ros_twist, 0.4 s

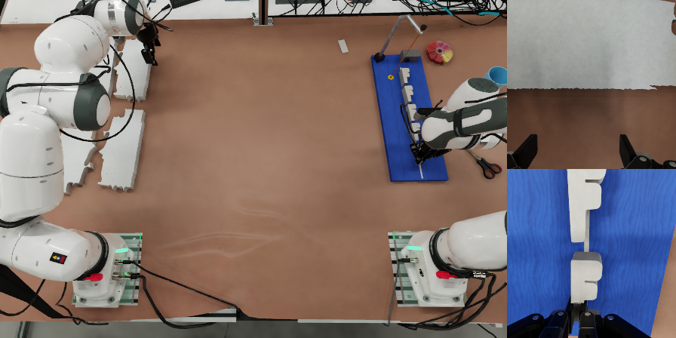R 308 -542 40, -20 0 -98, 1 -100 0, 10. L 749 413 76, 2 -1 -100, 100 -5 2, 88. Camera -64 18 1047, 33 2 -94, -1 -100 -2

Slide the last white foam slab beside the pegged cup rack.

right_twist: {linear: {x: 0.000, y: 0.000, z: -0.001}, angular: {x: 0.00, y: 0.00, z: 0.00}}
right_gripper: {position: 0.031}
left_twist: {linear: {x: 0.001, y: -0.016, z: 0.051}, angular: {x: 0.00, y: 0.00, z: -0.01}}
left_gripper: {position: 0.088}
